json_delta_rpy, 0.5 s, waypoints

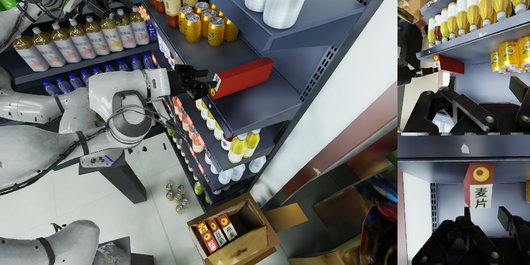R 500 122 86, 93 23 -29, -23 97 2, 52. L 287 423 158, 77 -37 -52, 43 90 -1, 88. Camera 353 -344 545, 13 52 -85, 97 -24 0

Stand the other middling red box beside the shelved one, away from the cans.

{"right": {"position": {"x": -52.2, "y": -46.5, "z": -13.2}, "rotation": {"roll": 1.4, "pitch": 5.8, "yaw": -5.7}}, "left": {"position": {"x": -0.3, "y": 0.0, "z": 0.0}}}
